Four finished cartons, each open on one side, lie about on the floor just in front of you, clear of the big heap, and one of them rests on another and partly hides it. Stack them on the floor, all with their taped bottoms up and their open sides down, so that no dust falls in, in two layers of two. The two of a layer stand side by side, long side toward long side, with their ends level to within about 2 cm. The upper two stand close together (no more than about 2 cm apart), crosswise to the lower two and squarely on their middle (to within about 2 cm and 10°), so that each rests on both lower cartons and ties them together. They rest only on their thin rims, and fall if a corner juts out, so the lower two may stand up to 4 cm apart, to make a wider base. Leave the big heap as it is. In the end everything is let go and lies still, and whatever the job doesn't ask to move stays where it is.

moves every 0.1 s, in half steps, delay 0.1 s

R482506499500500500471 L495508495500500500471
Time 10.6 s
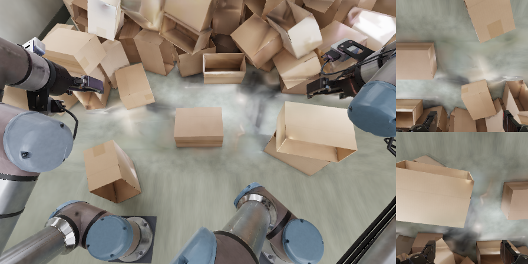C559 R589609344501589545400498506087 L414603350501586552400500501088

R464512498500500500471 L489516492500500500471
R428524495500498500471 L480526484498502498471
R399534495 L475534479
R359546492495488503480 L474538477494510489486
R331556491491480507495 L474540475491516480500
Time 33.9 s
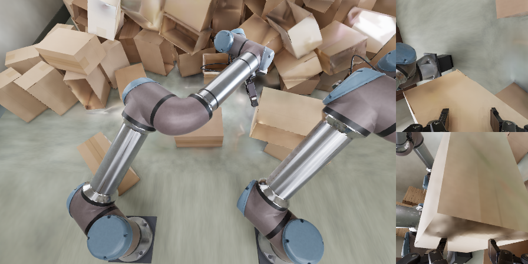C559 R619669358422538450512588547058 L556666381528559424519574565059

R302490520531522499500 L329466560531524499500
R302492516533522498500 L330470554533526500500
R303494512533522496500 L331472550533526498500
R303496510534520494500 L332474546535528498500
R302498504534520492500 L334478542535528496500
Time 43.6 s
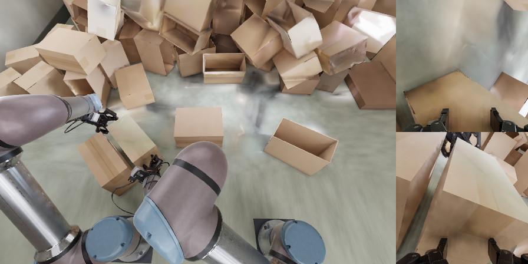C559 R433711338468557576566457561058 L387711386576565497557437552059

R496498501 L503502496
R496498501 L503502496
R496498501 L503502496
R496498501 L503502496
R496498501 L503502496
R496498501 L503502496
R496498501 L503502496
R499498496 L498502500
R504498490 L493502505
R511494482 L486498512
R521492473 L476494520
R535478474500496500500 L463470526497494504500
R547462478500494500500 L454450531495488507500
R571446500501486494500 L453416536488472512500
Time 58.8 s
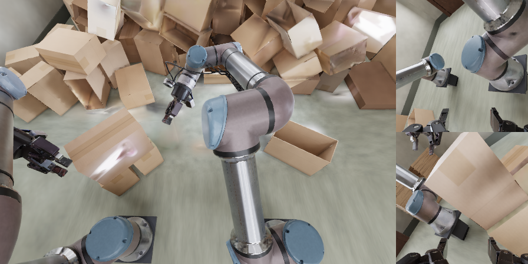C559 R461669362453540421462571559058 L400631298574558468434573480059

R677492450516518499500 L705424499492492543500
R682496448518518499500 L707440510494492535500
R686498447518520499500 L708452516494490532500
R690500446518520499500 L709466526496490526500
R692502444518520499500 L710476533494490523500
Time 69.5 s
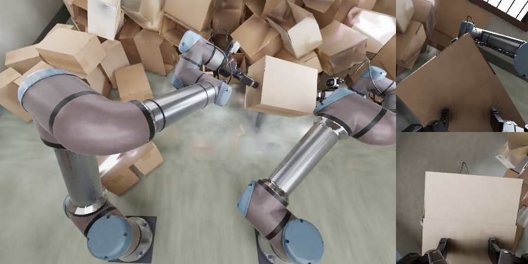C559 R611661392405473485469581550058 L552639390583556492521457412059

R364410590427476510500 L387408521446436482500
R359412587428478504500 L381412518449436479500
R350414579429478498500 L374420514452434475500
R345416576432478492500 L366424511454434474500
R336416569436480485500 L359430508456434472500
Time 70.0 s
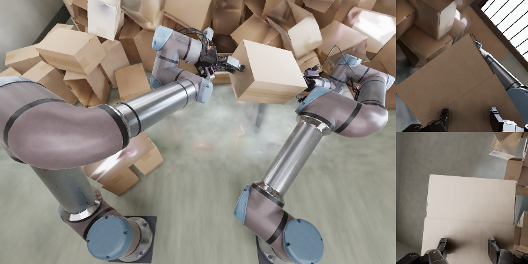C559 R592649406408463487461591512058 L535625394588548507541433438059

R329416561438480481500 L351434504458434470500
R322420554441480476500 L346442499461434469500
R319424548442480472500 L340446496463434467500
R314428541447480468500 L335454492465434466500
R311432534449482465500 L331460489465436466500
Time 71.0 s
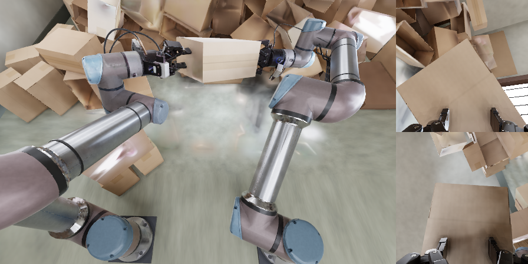C559 R539630420402484487492588453058 L486609393581529552535406498059

R301456498467484458500 L317494466471446469500
R300460492469486456500 L318500462473448469500
R299464487471486456500 L316504460473450469500
R300468483473488457500 L317508458473452469500
R299472479473488457500 L315512454473454471500
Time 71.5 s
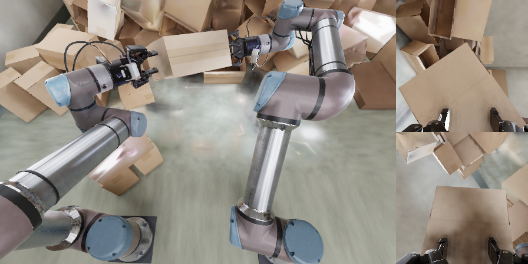C559 R511625421402503480515578439058 L458608388568526569516403520059

R300478473475488455500 L316518452471456471500
R298482469475488455500 L316522448471458471500
R299488465477488455500 L319530444471462471500
R302492461477490455500 L319534442469464470500
R303498455477490455500 L322540440469466470500
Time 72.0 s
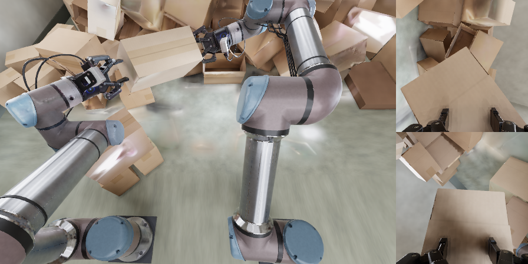C559 R481623418407523472536563431058 L430610381554527579495407535059

R303504453478490453500 L322544436469468470500
R306512448478492453500 L325550435469470470500
R308516446480492454500 L327554431467472470500
R311532443480492454500 L332562430467474470500
R316538439479492456500 L334566426467476468500
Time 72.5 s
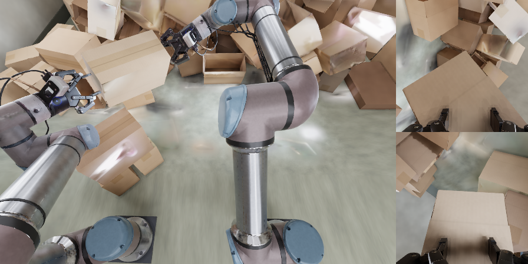C559 R454625412416541464552543426058 L403617372545534583475416548059

R321548434479494456500 L340574425469480470500
R325556431481494458500 L345582422471482471500
R336570427482494462500 L356594420475486471500
R343580422486494465500 L362602417478488474500
R360596419487494469500 L379616416482490477500
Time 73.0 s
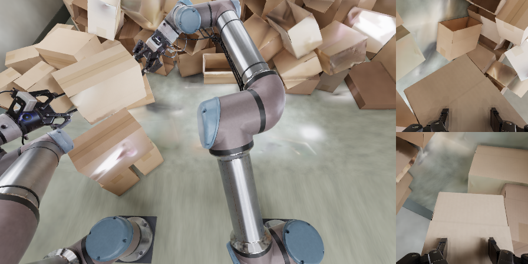C559 R428633403428554457562522425058 L378629361541541581457430557059

R373610415490496474500 L391626414485492479500
R398616419492496478500 L415630418489494484500
R420620421495498483500 L436632424492496486500
R445612432496498489500 L460620436494498489500
R462600441497498493500 L477606445497498491500
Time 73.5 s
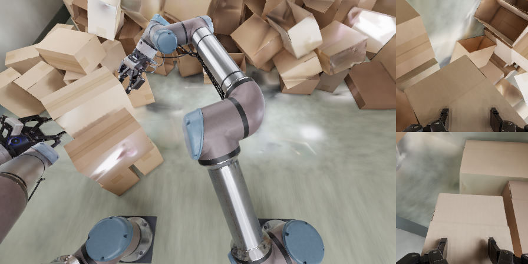C559 R411649392436561453565510425058 L362648349542543580448439560059

R476570451 L491580460
R484550463 L497560471
R489530472 L501538482
R491514480 L504522489
R493504484 L505512495
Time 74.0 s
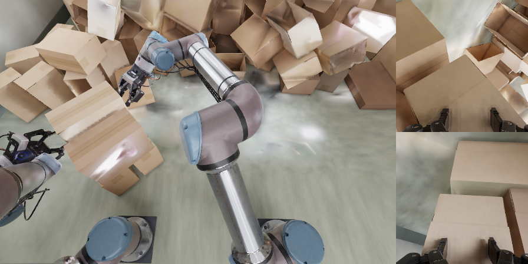C559 R409661387438562452566507425058 L360660343542543580446441560059

R492498486 L505504497
R492496488 L504502499
R492494488 L504500499
R492494490 L504500499
R492492490 L504500499
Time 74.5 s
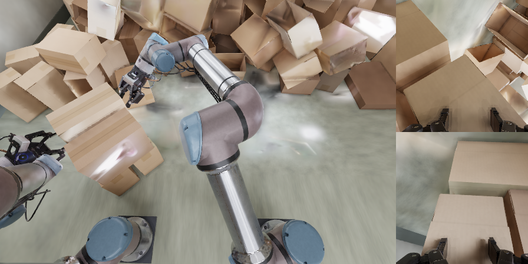C559 R409662386438562452566507425058 L360661343542543580446441560059

R492492490 L504500499
R492492490 L504500501
R492492490 L504500501
R492492490 L504500501
R493500484 L503508492
R494508479502498500500 L505516483
R495518473 L506528477
R495526471502496498500 L507538473503498496500
R494528475 L506540477
R494528479 L505540483
R495522483 L504532489
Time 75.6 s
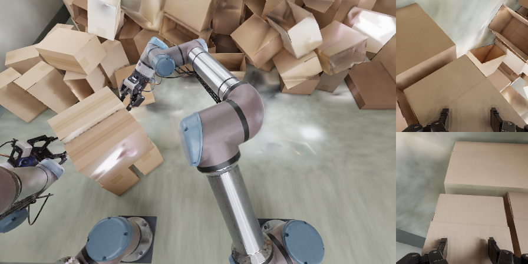C559 R409666384439563452566507426058 L360665340542542580446441560059

R494516487 L503524492
R494510489 L503516496
R493504491 L505510497
R493500491 L504504499
R493498493 L504502499
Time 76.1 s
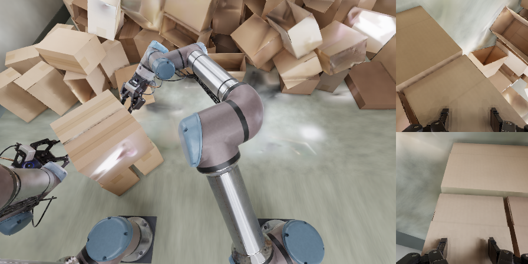C559 R409669383439563452567507426058 L360669339542542581445441559059

R493496493
R493496493
R493496493
R493496493
R493496493
R493496493
R493496493
R493496493
R499496496 L499500496
R504494501 L493500491
R513490508 L485496483
R523486518 L477492478
R539474535500500500510 L467482470500500502510
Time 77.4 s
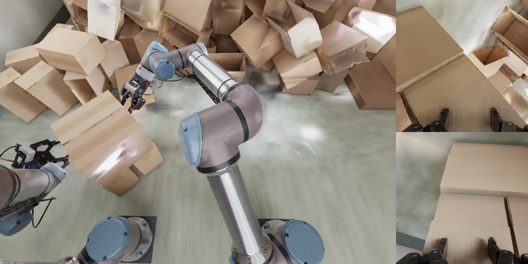C559 R409669383439563451567507426058 L360669338542541581445441559059

R553464548500500500510 L461474465500500502510
R565444558500500500520 L458458462500500502520
R576428566500500500520 L454444460500500500519
R578414566502500500524 L460434463500500500520
R576406566502500500519 L463426465500500500519
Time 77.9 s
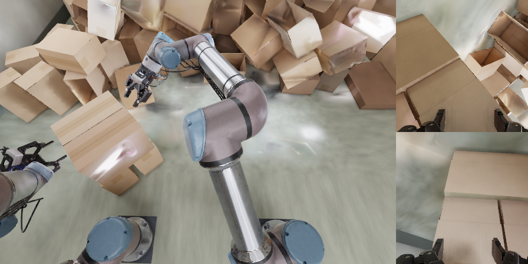C559 R417662390439563451567507426070 L354665333542542580445441559073

R565414556502500500514 L472432473500500500510
R555424546500500500509 L477440478500500500510
R537446531500500500505 L486456485
R523466518 L492472490
R512480510 L495484495
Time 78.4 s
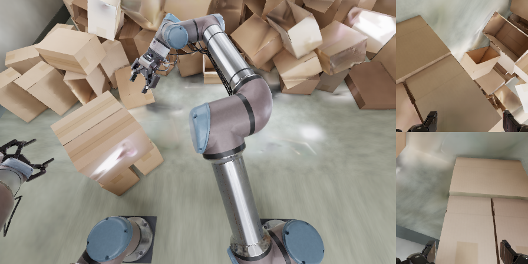C559 R426650398439563452567508426086 L350655329542542580445441559088

R507490505 L499492496
R504494503 L498496498
hold
hold
hold
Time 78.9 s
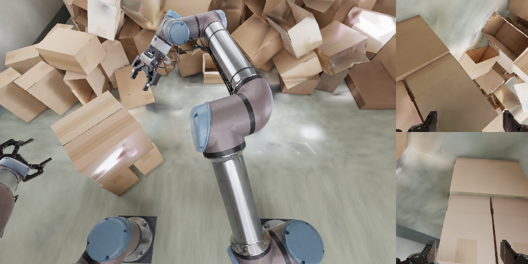C559 R428648399439563452567507426087 L349654329542542580445441559088

hold
hold
hold
hold
hold
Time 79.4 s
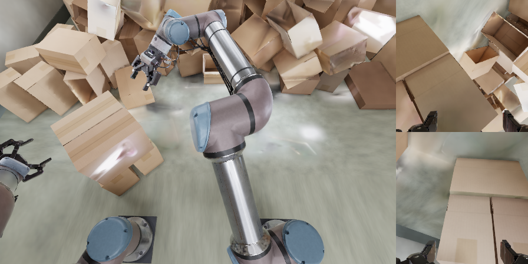C559 R428648399439563452567508426087 L349654329542542580445441559088

hold
hold
hold
hold
hold
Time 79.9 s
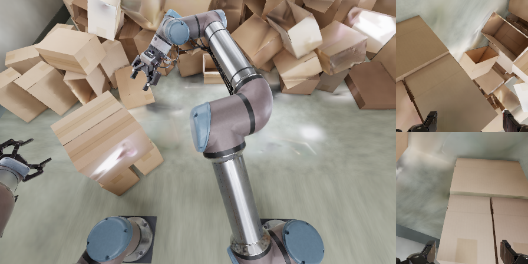C559 R428648399439563452567508426087 L349654329542542581445441559088

hold
hold
hold
hold
hold
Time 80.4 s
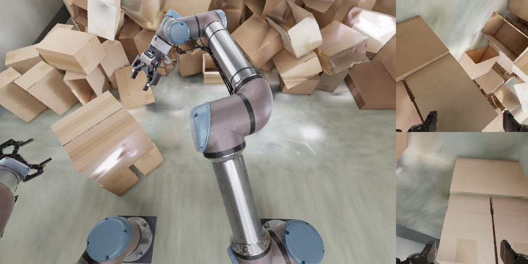C559 R428648399439563452567508426087 L349654329542542580445441559088

done
